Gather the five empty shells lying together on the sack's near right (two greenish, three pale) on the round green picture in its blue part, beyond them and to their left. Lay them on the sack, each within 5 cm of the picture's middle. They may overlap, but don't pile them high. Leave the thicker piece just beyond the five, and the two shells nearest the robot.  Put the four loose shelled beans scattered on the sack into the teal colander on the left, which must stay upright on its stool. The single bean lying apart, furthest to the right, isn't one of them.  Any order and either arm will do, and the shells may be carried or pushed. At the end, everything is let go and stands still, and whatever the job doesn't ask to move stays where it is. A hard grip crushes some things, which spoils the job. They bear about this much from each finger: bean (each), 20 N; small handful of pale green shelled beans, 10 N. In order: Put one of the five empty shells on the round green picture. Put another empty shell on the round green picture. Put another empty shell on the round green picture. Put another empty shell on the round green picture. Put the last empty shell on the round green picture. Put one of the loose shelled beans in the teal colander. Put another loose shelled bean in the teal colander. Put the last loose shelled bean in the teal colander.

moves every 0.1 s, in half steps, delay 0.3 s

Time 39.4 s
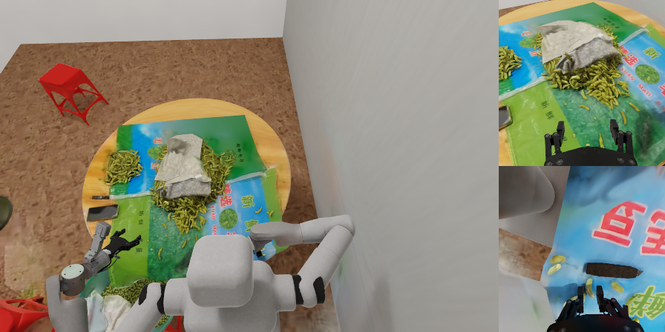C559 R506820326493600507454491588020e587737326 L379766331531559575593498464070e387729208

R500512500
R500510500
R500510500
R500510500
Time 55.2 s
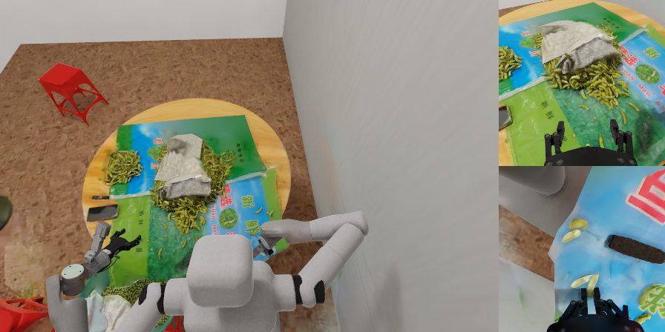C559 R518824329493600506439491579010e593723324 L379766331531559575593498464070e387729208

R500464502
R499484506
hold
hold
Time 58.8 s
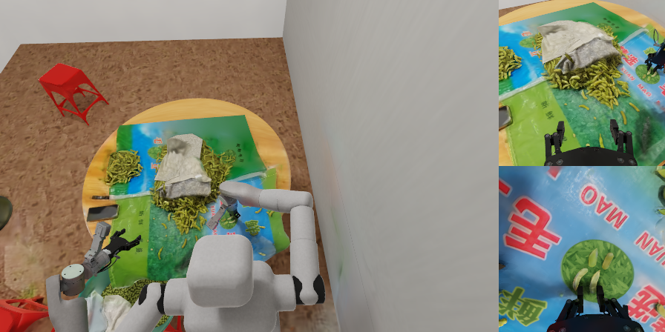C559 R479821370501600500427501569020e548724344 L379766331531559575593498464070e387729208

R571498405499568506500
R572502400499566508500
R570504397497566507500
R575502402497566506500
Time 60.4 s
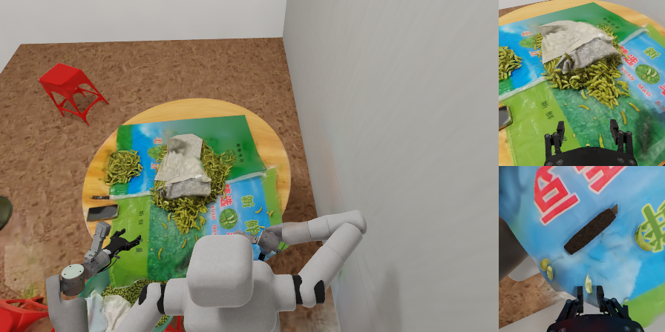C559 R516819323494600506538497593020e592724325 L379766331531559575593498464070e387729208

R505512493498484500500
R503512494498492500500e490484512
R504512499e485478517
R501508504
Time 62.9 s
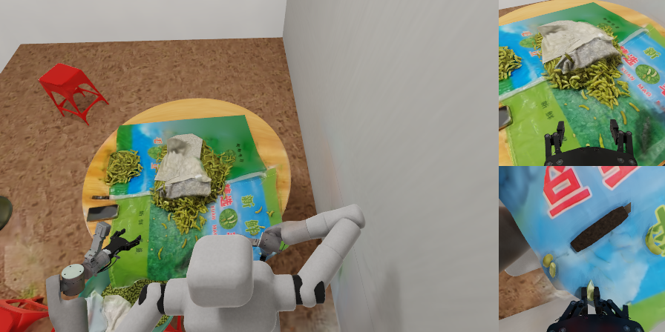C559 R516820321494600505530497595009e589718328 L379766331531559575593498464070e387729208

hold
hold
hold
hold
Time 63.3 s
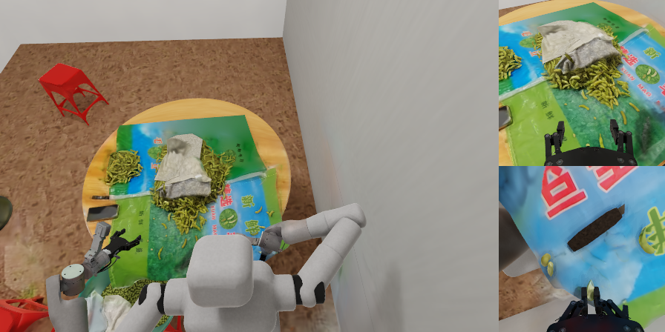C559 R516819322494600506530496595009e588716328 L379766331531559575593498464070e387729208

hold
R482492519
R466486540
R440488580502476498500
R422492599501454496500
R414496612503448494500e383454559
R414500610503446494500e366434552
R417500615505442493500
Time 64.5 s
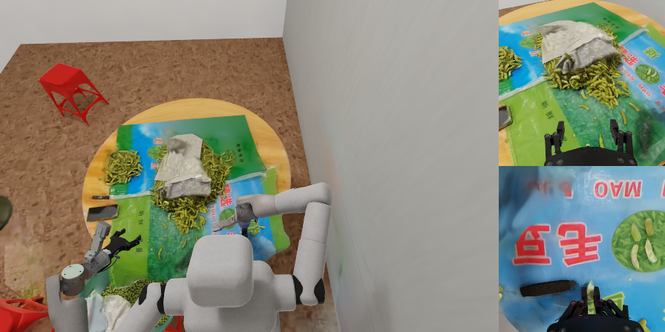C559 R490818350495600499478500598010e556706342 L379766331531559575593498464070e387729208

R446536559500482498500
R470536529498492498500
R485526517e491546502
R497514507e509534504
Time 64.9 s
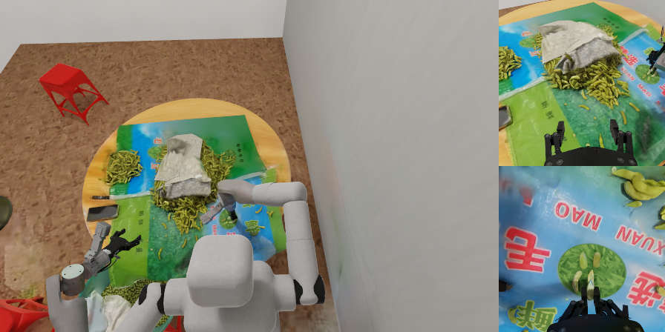C559 R476820370499600500447500585010e536707344 L379766331531559575593498464070e387729208

R496508497
hold
R501500504
R501500504
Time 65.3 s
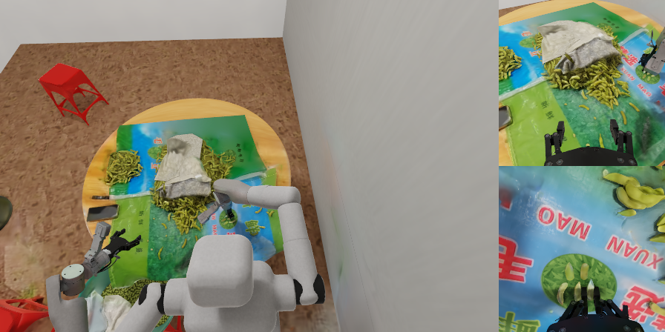C559 R473824372500600499445501583010e532715344 L379766331531559575593498464070e387729208

R501500504
R501498504
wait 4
R500500500500500500516 L500516498497514507460
R500500500500500500516 L502530498493526517460
R502476500500500500512 L504554499487544526461e449502543
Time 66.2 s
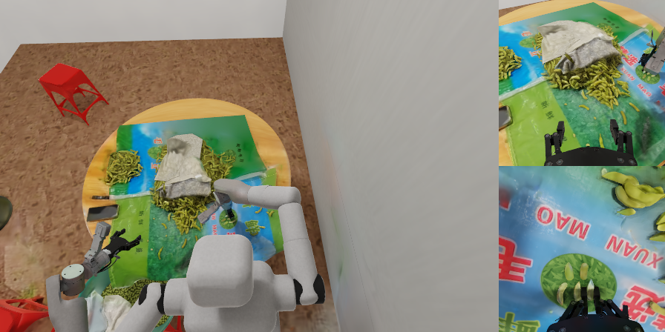C559 R473824372500600500445500584010e533715344 L379766331531559575593498464070e386729209

R504452501e528484503 L507570497484558534480e436506559
R536432503496500509500e579472503 L506568503485560534491
R569430501491502517500 L506570501483562535500
R604438509488502518500 L505574497481562537500
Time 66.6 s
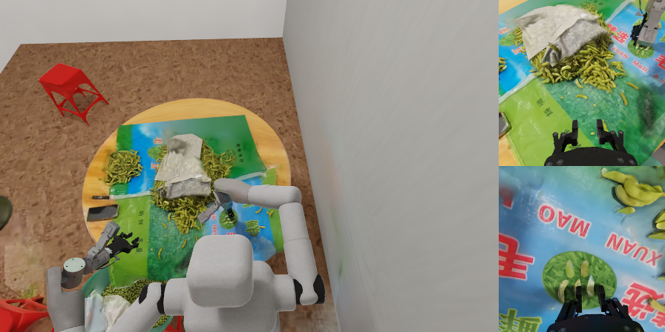C559 R473821373501600500445501584024e535713344 L379774329537569562581508442025e380727214

R610448509488502520500 L507576495481562537500e451506578
R612458509488502518500 L507576495481562535500e457514577
R611462507488502518500e618500459 L509568504484562534500
R580472505492502513500e586506467 L508568501483562535500
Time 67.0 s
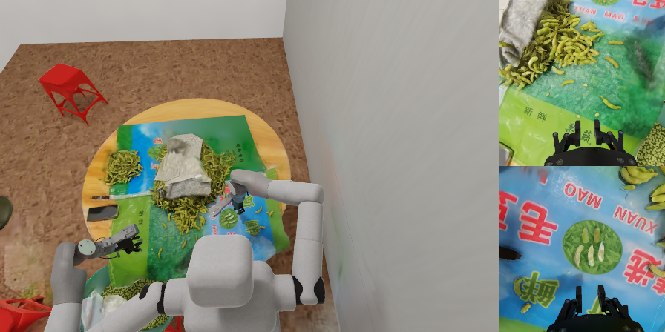C559 R487809373490599493445500583024e555707343 L379789329538586535545517412020e368724228

R552482504494504511500 L509572496481564535500
R521494498497500506500 L510572492483556535500e479496581
R507498497 L512572492485550534500e484500576
R497500495 L517560495493528525500
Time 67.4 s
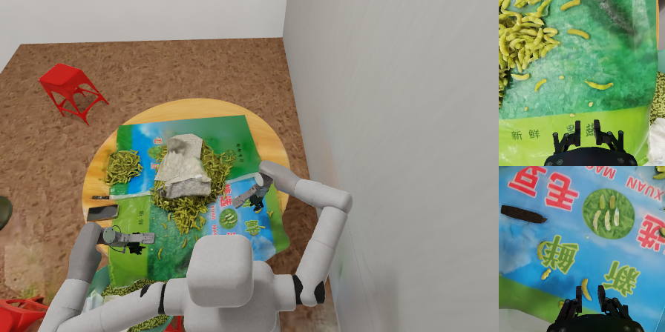C559 R506802375480597487446500584024e574706337 L379803329523597510498511401020e360724244

R499500496 L519550495501510518500
L512528492500502508500
Re494490501 L508510491
Re494490501
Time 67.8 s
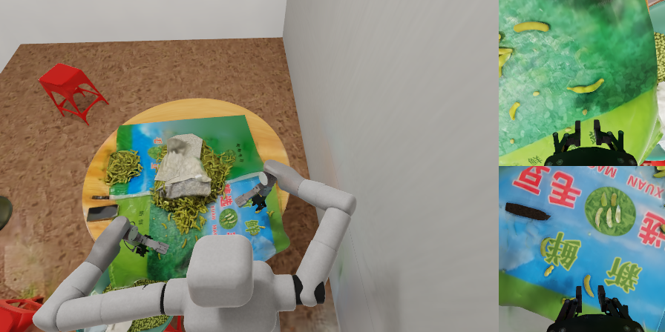C559 R508802375478597486446500584024e576706336 L381816328502600500471501404020e357723257

hold
hold
hold
L500504502
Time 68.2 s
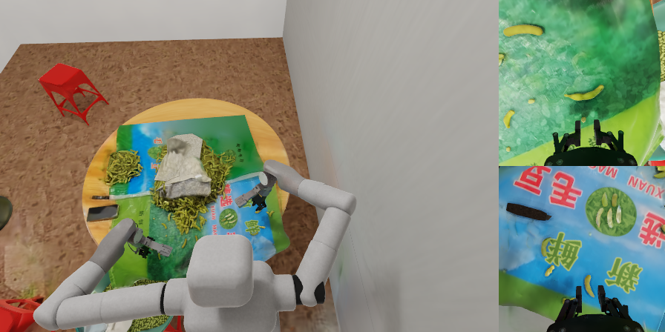C559 R508802374478597486446500584024e576705336 L382819327500600500470500404020e357722259

L497506504
L495506503
L497506504
L497506504
L497506504
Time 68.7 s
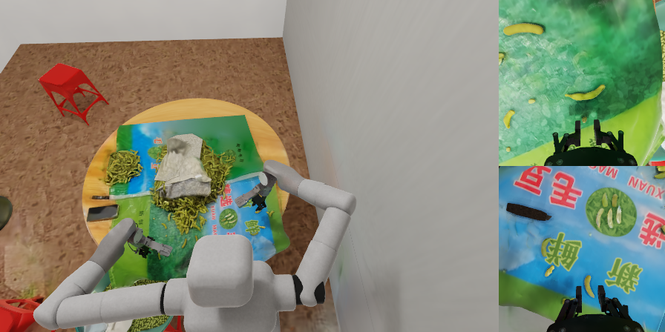C559 R508802374478597486446500584024e576705336 L381819328500600500471500404020e357722259

L497506504e500510500
L497506504e500510500
L496502511
L494500509
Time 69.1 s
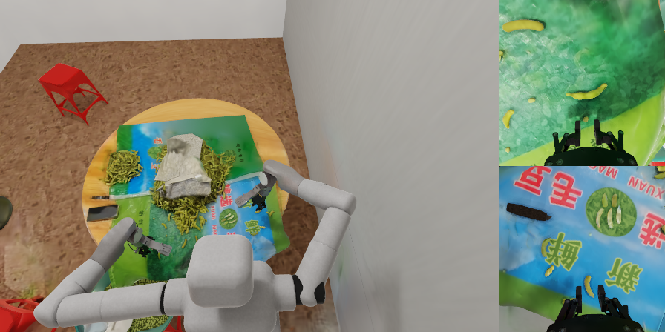C559 R508802374478596486446500584024e576705336 L381821328500600500470500404020e357722260

L497502504
L500504502
L500506502
L500506500
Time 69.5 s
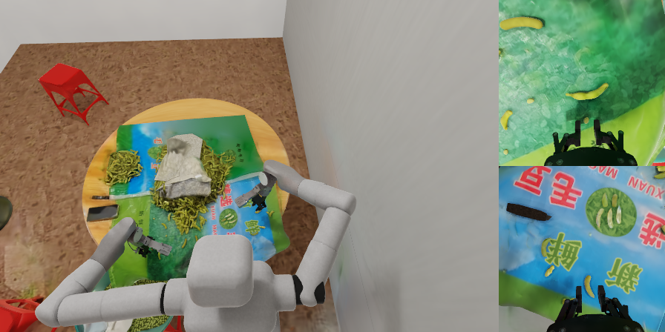C559 R508802374478596486446500584024e576705336 L380822329500600500471500404020e357723261

L498506500
L498508500
L498508500
L500506498
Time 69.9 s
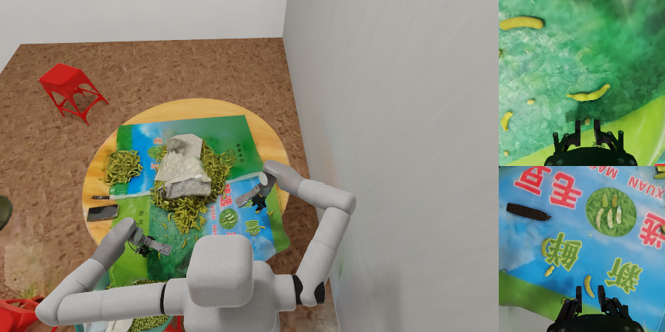C559 R508802374478596486446500584024e576705336 L380822329500600500470500405020e357723261

L500506500
L500508500
L498510500
L500500500
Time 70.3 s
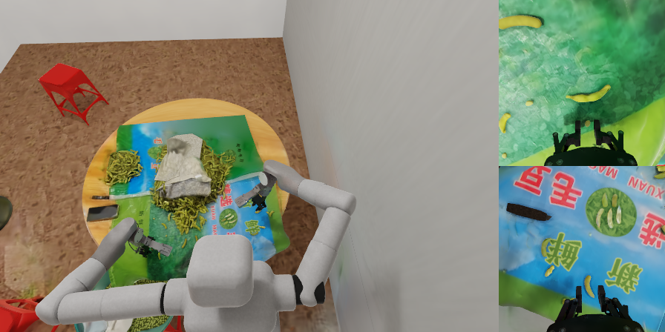C559 R508802374478596486446500584024e576705336 L380824329500600500470500405020e357723262

hold
hold
L498498500
L498496498
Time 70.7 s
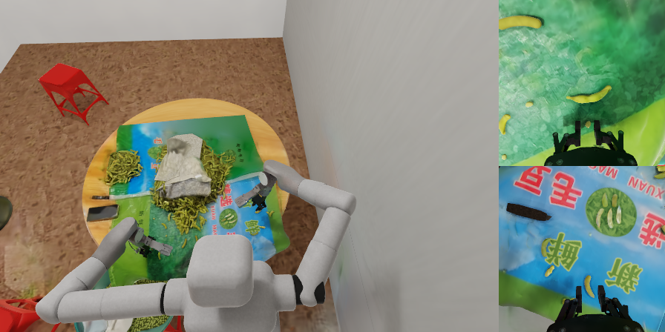C559 R508802374478596486446500584024e576705336 L380824329500600500470500405020e357723263

L498496500
L500500500500500500488
L500502502500500500488
L500502502500500500493
hold
L500480500
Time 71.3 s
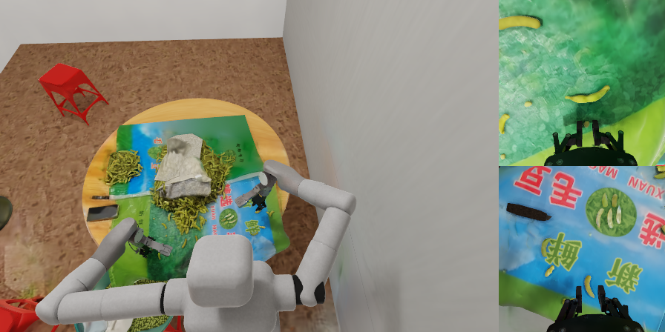C559 R508802374478596486446500584024e576705336 L380824329500600500470500404012e357723262

L500458500
L501466506
L499486508
L498496502
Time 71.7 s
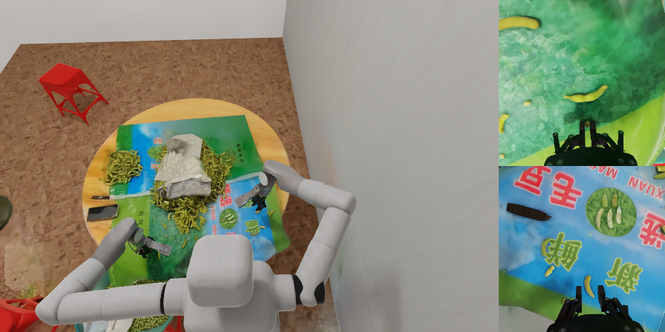C559 R508802374478596486446500584024e576705336 L380822328500600498470499404008e357723262

hold
hold
hold
hold
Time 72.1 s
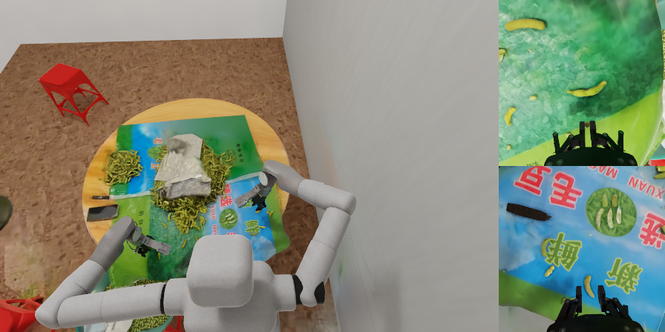C559 R508802374478596486446500584024e576705336 L380819329500600499471499404008e357724259

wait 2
L498480479
L498462457
L498466422497486475500
L497476398493474452500
L485492377493468452500
L479502362491472460500
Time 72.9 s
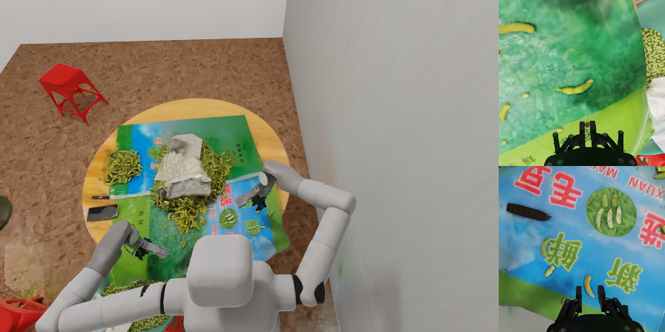C559 R508802374478596486446500584024e576705336 L380814322503600498471499404008e359727250

L483510352491478470500
L479512352494484480500
L487534361497486485500
L488556370496486487500
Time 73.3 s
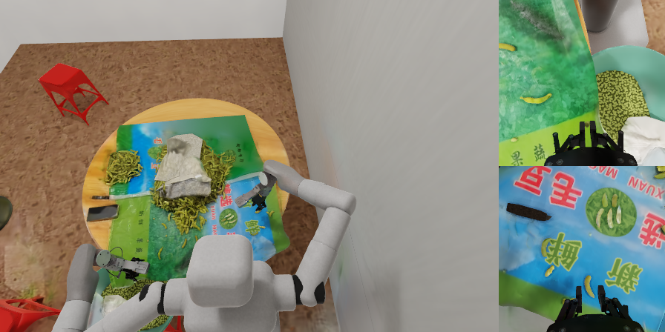C559 R508802374478596486446500584024e576705336 L379812298535594497487502401008e369727227

L496596414496488497500
L496626457496490509500
L508638491500492510500
L508640501500492510500
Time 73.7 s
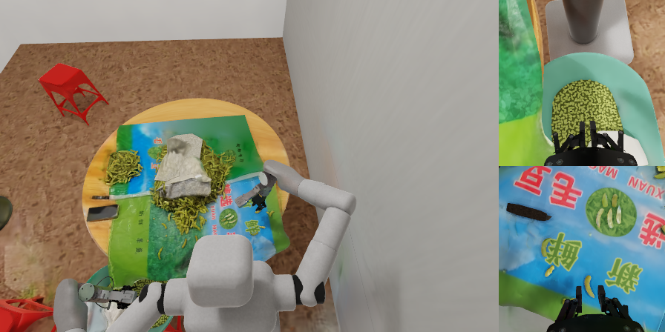C559 R508802374478596486446500584024e576705336 L376821272543590499495501400008e381726213

L509640506500492510500
L507640505502494511500
L507636505502494511500
L507632503500494510500
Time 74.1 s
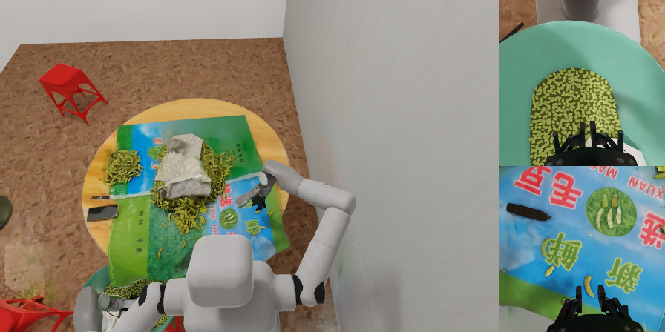C559 R508802374478596486446500584024e576705336 L375849269534594500500500400008e383739214

L507596505501494506500
L507564505
L499530504
L502510502
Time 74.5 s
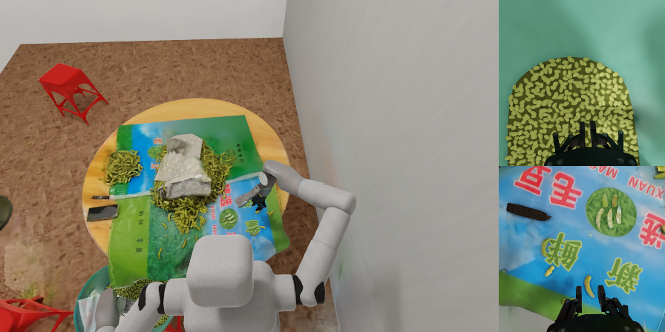C559 R508802374478596486446500584024e576705336 L375875269527596501503500400008e385754220

hold
hold
hold
L500500500500500502512
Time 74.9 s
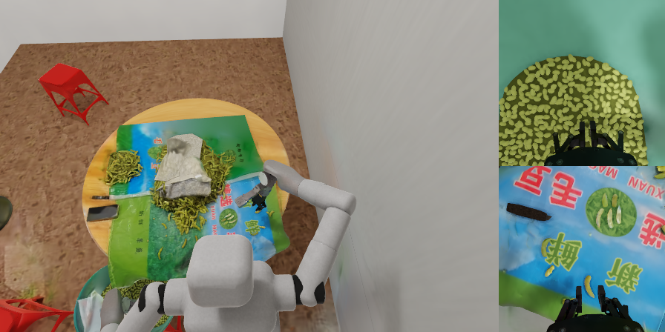C559 R508802374478596486446500584024e576705336 L375880269526597502504501400008e386759223

L500500500500500502512
L500500498500500500509
L501502496
hold
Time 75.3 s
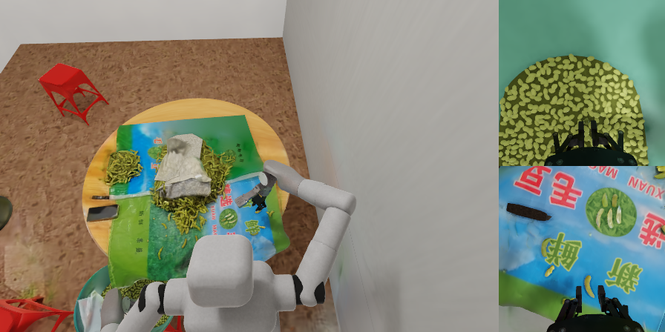C559 R508802374478596486446500584024e576705336 L375880270526597502504501400014e386759223

hold
hold
L500472500498500498500
L500444500499500494500
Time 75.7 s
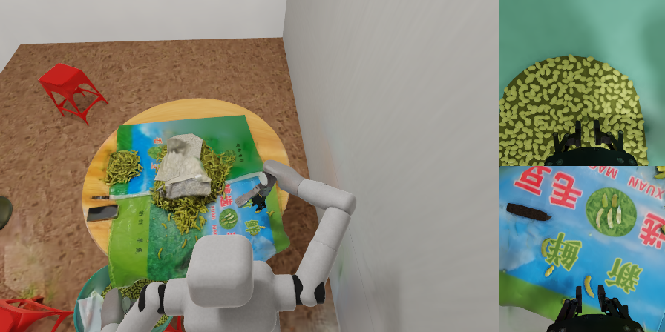C559 R508802374478596486446500584024e576705336 L376881269526597502504501400019e386758222

L494404501501500492500
L494378499500502488500
L492366499500504488500
L492366499500504490500
L493366497500502490500
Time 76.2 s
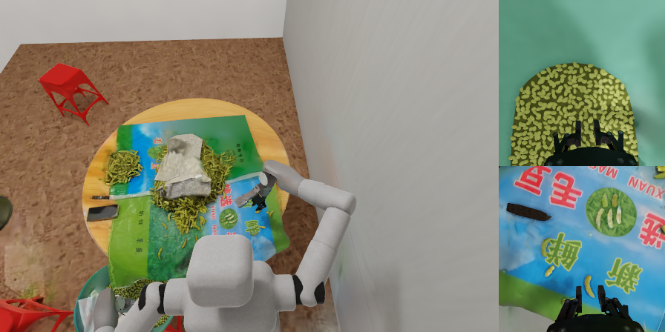C559 R508802374478596486446500584024e576705336 L377867270532595503506501400019e384750219

L493366497500502488500
L493368503500502488500
L493370507498502489500e502442490
L493394539500520498500e481466515
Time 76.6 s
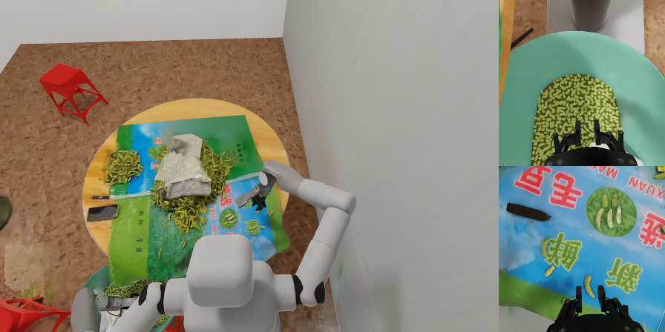C559 R508802374478596486446500584024e576705336 L377839271542591504506501400019e382734214

L492418574503538507500
L498454609504552513500
L497482626505560517500
L499494634505562517500
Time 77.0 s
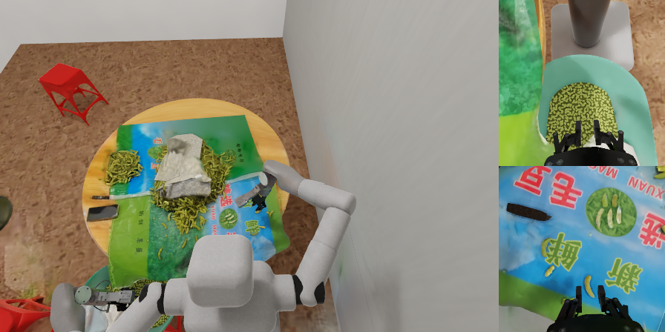C559 R508802374478596486446500584024e576705336 L376816275547588500498501400019e379724215

L499496636507562518500
L499500622514562521500
L500502610520562522500
L503504602523560521500
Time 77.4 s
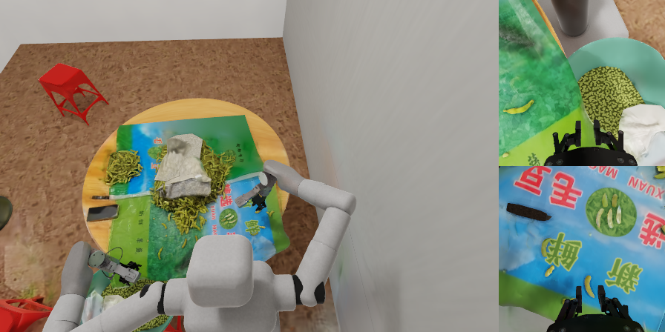C559 R508802374478596486446500584024e576705336 L376812299534593486459501409019e364722236

L505506601523560521500
L504514596521550520500
L505522594519540518500
L503524570512520510500
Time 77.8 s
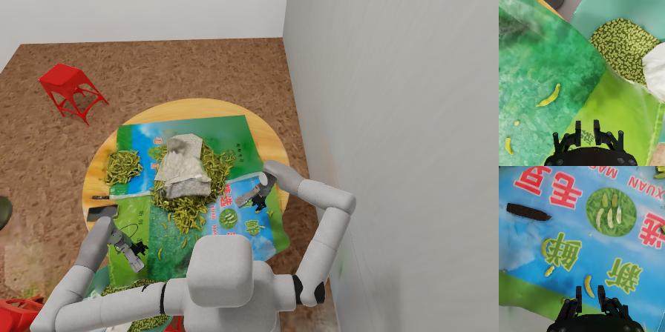C559 R508802374478596486446500584024e576705336 L374813321512599489424502435019e358722255

L506524546506506503500
L500514520
L499504506
hold
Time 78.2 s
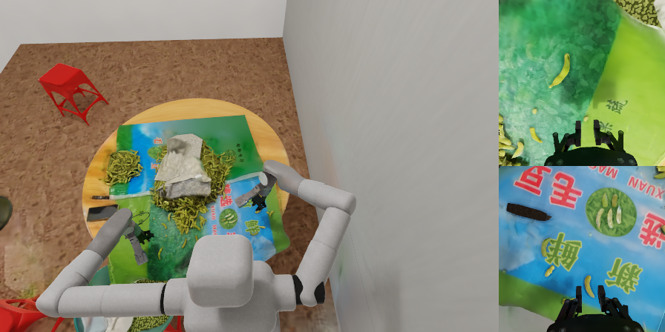C559 R508802374478596486446500584024e576705336 L375817338501600500412501453019e356721267

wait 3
L500504500
L498506500
L498508498
L498508498
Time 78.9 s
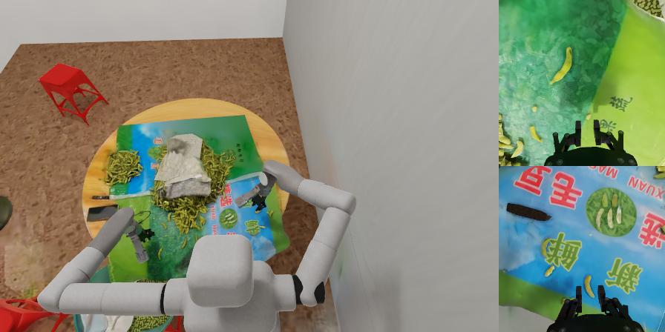C559 R508802374478596486446500584024e576705336 L375818339500600500412500453019e356721270

L498508498
L498504500
L500504500
L500506500
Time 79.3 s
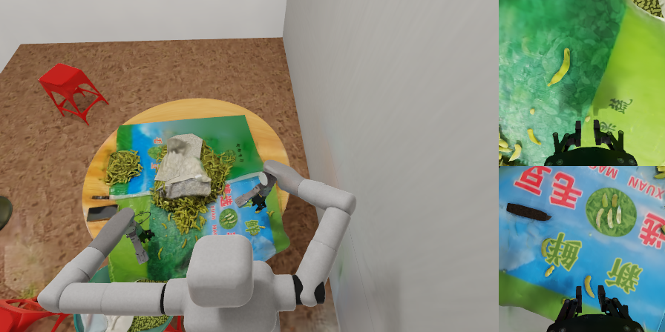C559 R508802374478596486446500584024e576705336 L375820339500600500411500454019e356721270

L500508500
L500508500
L500508502
L500508502e500488510
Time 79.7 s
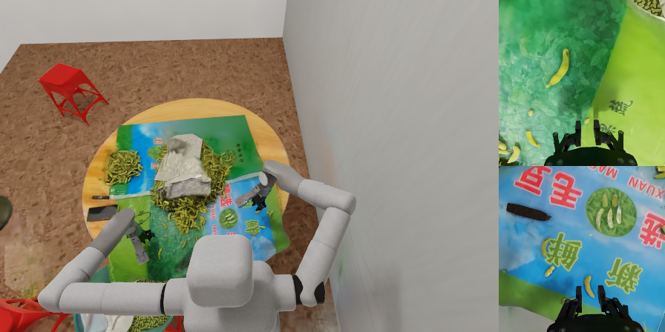C559 R508802374478596486446500584024e576705336 L374821339500600500411500454019e357721270

L500508500e500486510
L499500508
L500498512
L499502506
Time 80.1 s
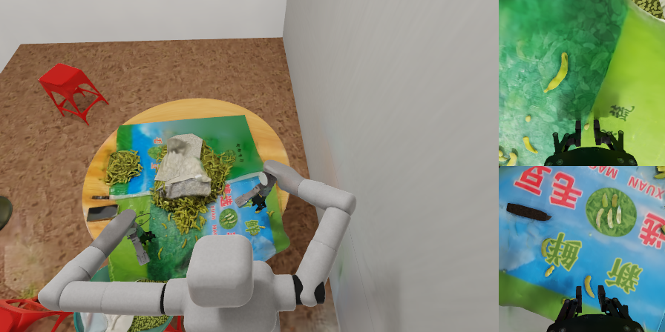C559 R508802374478596486446500584024e576705336 L375823338501600499411500454019e357720271

L500506502
L500508502
L500508502
L500508502
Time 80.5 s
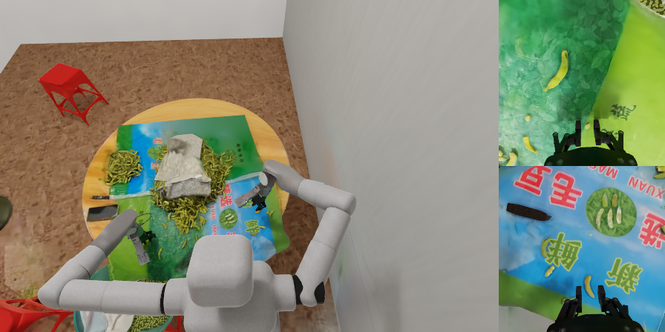C559 R508802374478596486446500584024e576705336 L374824339500600500411500454019e357719273

L500508500
L500508500
L500508500
L500500500
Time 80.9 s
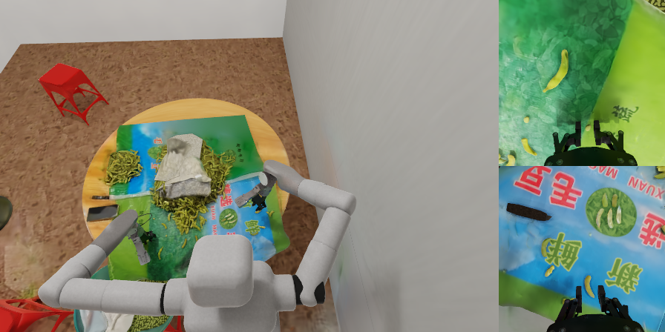C559 R508802374478596486446500584024e576705336 L375825339500600500411500454019e357719274

L500500500
L500498500
L500496500
hold
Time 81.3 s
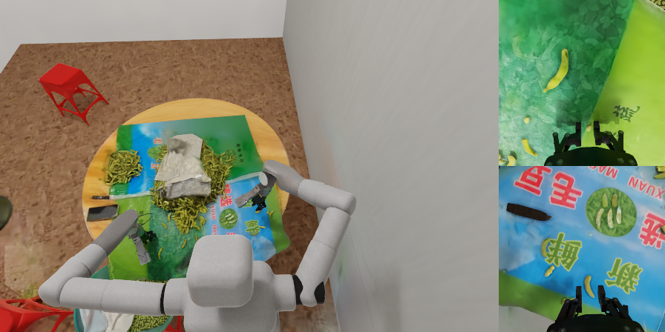C559 R508802374478596486446500584024e576705336 L375825339500600500411500454018e357719274

L500500500500500500489
L500504500500500500489
L500504500500500500493
hold
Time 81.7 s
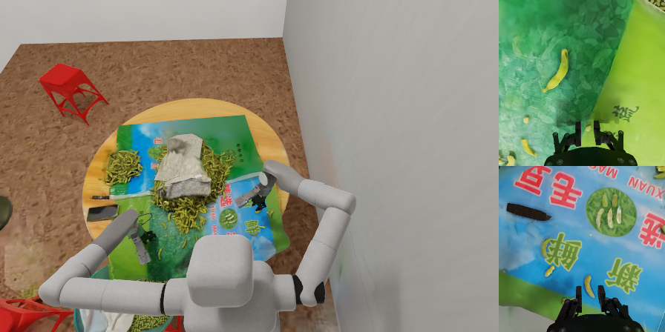C559 R508802374478596486446500584024e576705336 L374825339500600500411500454017e357719274

L500478500
L500456502
L503464507
L502486509
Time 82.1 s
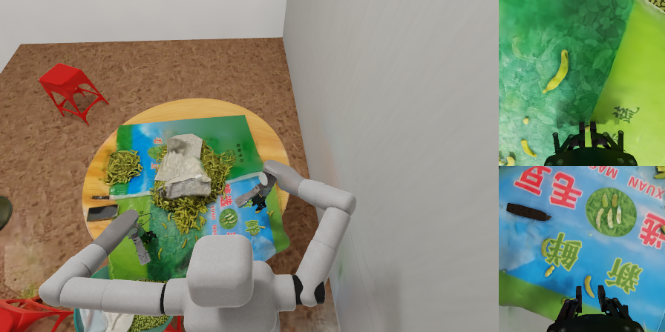C559 R508802374478596486446500584024e576705336 L374825339500600499411499454008e357719274

hold
hold
L500476480
L498456459
